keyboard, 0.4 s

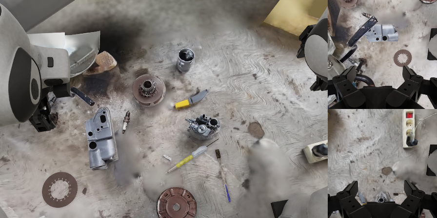R 350 713 389, 2 100 -2, 19 -2 -98, 85. L -260 702 290, 0 100 -1, 15 -1 -99, 85. Camera 1019, 0 93 38, 100 0 0

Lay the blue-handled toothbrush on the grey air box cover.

R> a11 f14 s10 k2 q6 x42 L> d14 r30 s7 e1
